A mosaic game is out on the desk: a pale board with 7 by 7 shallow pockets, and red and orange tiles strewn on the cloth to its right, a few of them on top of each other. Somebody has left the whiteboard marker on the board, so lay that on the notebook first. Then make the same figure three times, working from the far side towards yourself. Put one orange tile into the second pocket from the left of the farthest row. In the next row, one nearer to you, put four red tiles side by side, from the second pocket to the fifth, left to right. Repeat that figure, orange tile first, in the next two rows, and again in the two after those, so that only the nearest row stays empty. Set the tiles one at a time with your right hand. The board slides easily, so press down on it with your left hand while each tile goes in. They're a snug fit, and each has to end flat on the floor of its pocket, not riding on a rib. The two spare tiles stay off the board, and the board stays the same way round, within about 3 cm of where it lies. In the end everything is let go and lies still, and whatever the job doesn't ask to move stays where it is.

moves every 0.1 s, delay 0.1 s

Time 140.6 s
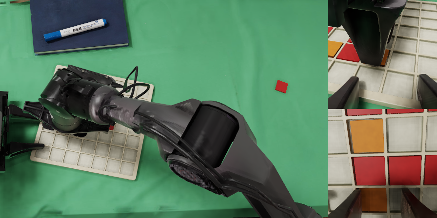C571 R473715309493600504598507479034 L461714305594534507508499400050

R505482499 L477550500498500524500
R515478502 L477550500498500524500
R537479507502500502500 L477551500498500524500
R556483512502501501500 L476551500498500524500
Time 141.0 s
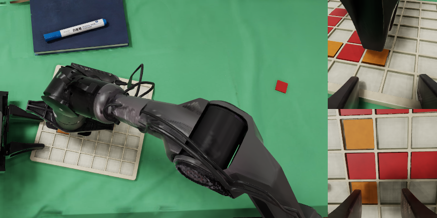C571 R478711309495600503598505480034 L461714305594534507508499400050

R568487515503502501500 L476551500499500524500
R572489518505502501500 L476551500498500524500
R573490518506502501500 L476551500498500524500
R573492518506502500500 L476551500498500524500
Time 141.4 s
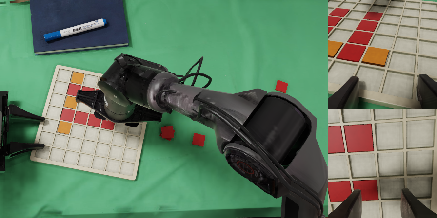C571 R502708314498600504597503477034 L461714305594534507508499400050

R573493518506502499500 L476551500499500524500
R574494518507502499500 L476551500498500524500
R575495518507501499500 L476552500498500524500
R575495519507501499500 L476552501499500524500
